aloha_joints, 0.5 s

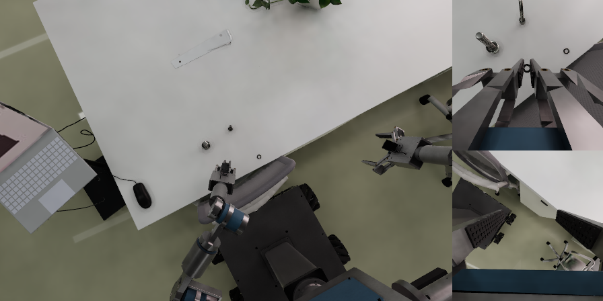R joints 144 -46 -94 -117 71 140 2, 347 -414 231, 25 3 -97, 57 -81 12, 93. L joints -118 -97 145 -91 -10 87 -20, 542 40 80, 35 -28 -89, -62 -78 0, 11. Camera 440 86 1205, 13 -6 -99, -46 -89 -1
[-2.054, -1.696, 2.523, -1.586, -0.176, 1.516, -0.351, 0.12, 2.506, -0.811, -1.646, -2.047, 1.232, 2.447, 0.035, 1.00]

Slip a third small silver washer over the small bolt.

[-2.286, -1.830, 2.512, -1.177, -0.199, 1.244, -0.419, 0.07, 2.506, -0.811, -1.646, -2.047, 1.232, 2.447, 0.035, 1.00]
